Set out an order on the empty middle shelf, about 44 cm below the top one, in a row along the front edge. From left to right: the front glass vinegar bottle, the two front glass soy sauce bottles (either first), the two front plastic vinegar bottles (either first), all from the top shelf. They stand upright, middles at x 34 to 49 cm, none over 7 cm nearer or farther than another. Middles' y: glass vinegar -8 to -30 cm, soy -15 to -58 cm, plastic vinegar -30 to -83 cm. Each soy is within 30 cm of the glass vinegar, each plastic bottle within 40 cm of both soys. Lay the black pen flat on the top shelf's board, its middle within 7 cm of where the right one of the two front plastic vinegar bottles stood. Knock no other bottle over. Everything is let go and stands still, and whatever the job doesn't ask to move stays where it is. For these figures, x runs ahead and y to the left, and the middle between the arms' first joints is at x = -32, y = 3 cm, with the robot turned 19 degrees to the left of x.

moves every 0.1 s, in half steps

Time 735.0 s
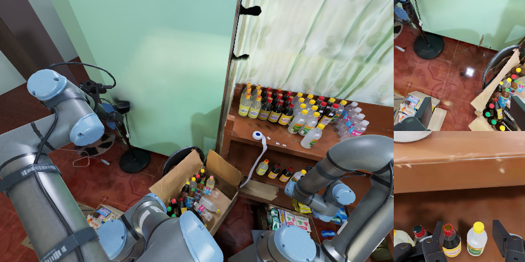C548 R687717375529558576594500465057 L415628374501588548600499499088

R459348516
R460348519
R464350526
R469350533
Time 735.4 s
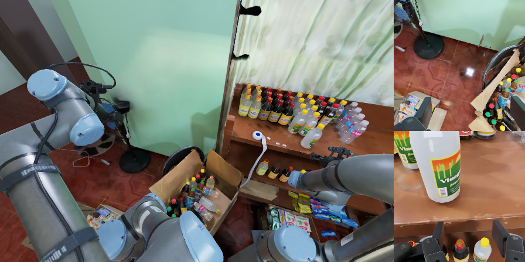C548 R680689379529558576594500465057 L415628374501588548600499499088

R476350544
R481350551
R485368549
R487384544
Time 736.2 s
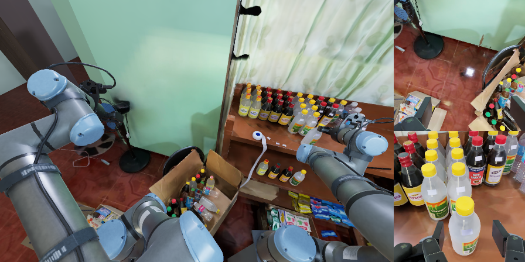C548 R675653392529558576594500465057 L415628374501588548600499499088

hold
hold
R505510515
R513518532
R519530553
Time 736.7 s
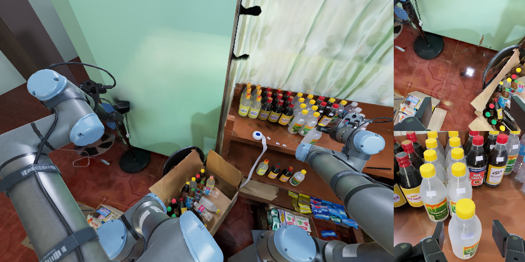C548 R677655396529558576594500465057 L415628374501588548600499499088

R522534562
R522536560
R519530553
R514522535500500500460
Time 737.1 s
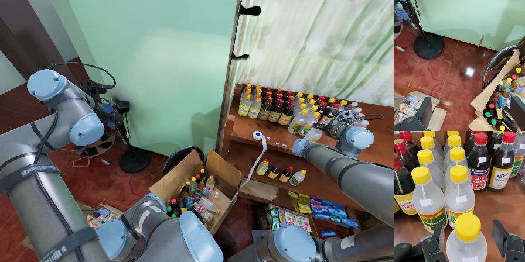C548 R680661406529558576594500465057 L415628374501588548600499499088

R509514527500500500460
R504506511500500500460
R502502506500500500460
R500502500500500500468
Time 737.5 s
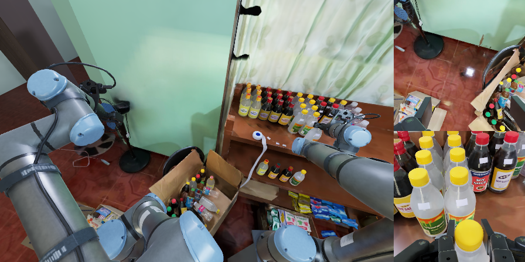C548 R681662408529558576594500465032 L415628374501588548600499499088

R500502500500500500468
R500492500500500500468
R499482498
R503462484
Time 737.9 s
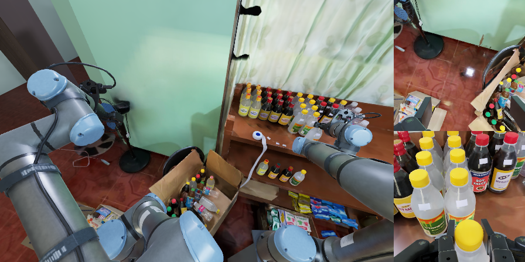C548 R681661408529558576594500465032 L415628374501588548600499499088

R505448471
R518452433
R526464407
R539482374
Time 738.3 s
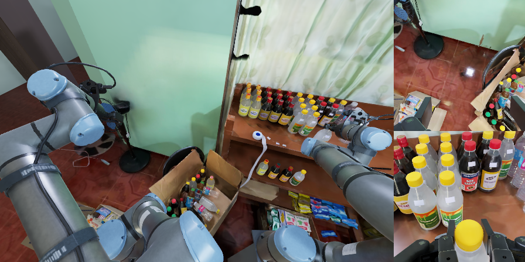C548 R684653395529558576594500465032 L415628374501588548600499499088

R543490362
R549522360
R549546368
R546594409
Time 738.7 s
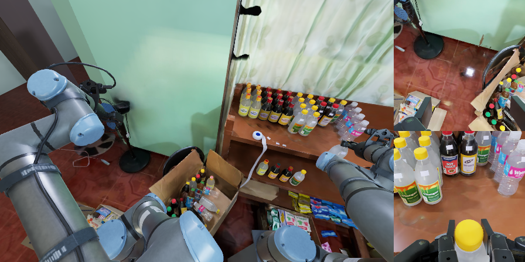C548 R693658371529558576594500465032 L415628374501588548600499499088

R544622441
R538648475
R538648481
R534652489
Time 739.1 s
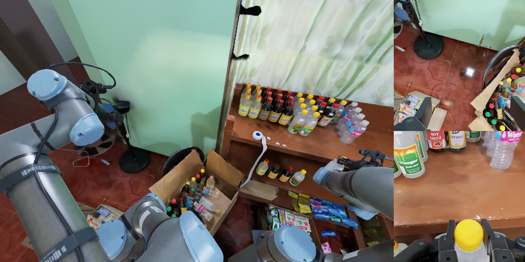C548 R700684365529558577594500465032 L415628374501588548600499499088

R535652486
R534652487
R535650486
R536648488
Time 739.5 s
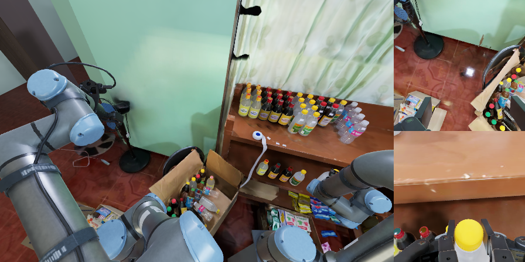C548 R707712363529558576594500465032 L415628374501588548600499499088

R536648488
R537650490
R537650492
R543644515
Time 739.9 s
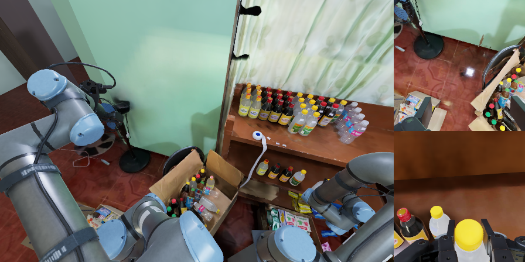C548 R714740362529558576594500465032 L415628374501588548600499499088

R546638538
R552614575
R554596600
R547562611
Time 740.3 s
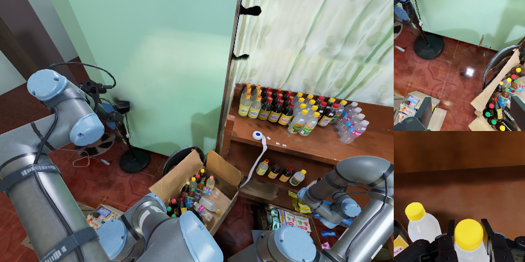C548 R724760376529558576594500465032 L415628374501588548600499499088

R539546601
R526538572
R519546551
R507542523
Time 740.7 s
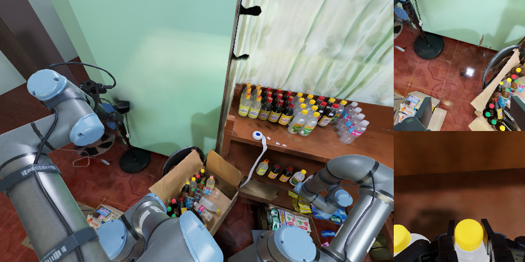C548 R729768388529558576594500465032 L415628374501588548600499499088

R504532513
R501520502
R501512502
R498504501
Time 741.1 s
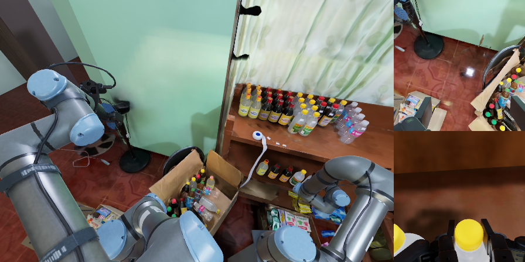C548 R729771389529557577594500465032 L415628374501588548600499499088

R498504501
R497504499
R497504499
R497504499
R497504499
R499504498
R499504498
R499504498500500500526
R499504498500500500526
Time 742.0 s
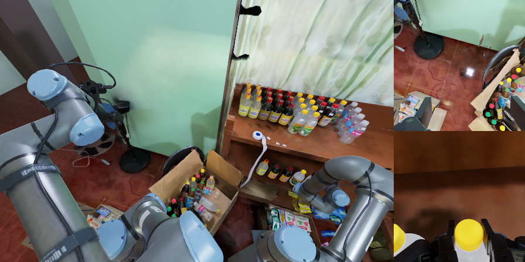C548 R729771390529557577594500465034 L415628374501588548600499499088

R498500492501500502526
R496496487501500502520
R486484465499502503508
R481474449
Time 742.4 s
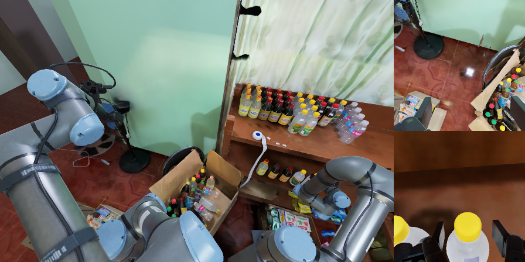C548 R727770386529558576593501464057 L415628374501588548600499499088

R474458420499504503500
R469450405499506503500
R474420395496512508500
R481400397492514509500
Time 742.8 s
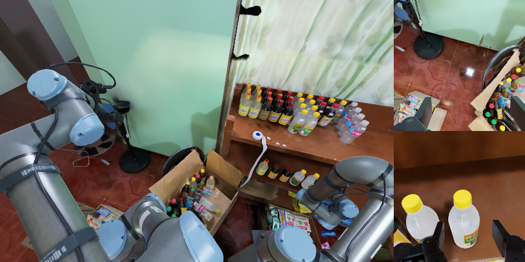C548 R722759368530561574591503460057 L415628374501588548600499499088

R505372418487528519500
R521362441482538527500
R535350465479546532500
R537352473479544532500
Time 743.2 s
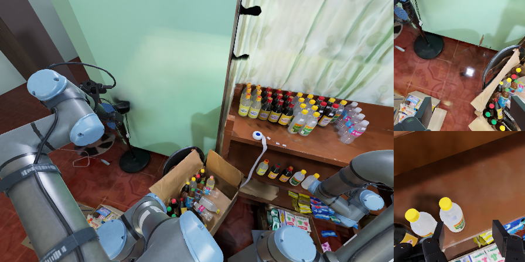C548 R725735358534574557578512438057 L415628374501588548600499499088

R539352479481544532500
R542350480481544532500
R542348480481544532493
R544350479479544532493
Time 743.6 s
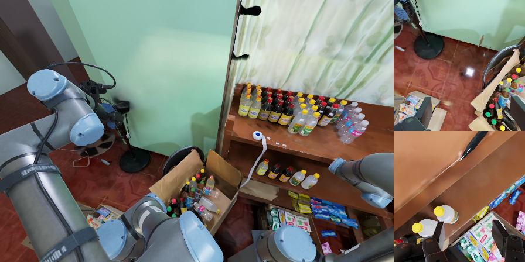C548 R732711354532586540557516420057 L415628374501588548600499499088

R563366492479546532493
R581382503477548533500
R599422520478552535500
R606452528476552537500
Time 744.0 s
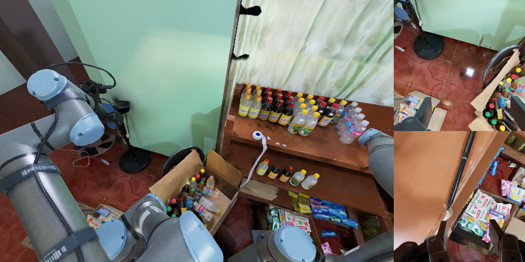C548 R748688355518597516522511403050 L415628374501588548600499499088

R599482533478548535500
R588490530481542532500
R562500522487530523500
R548500518489522516500
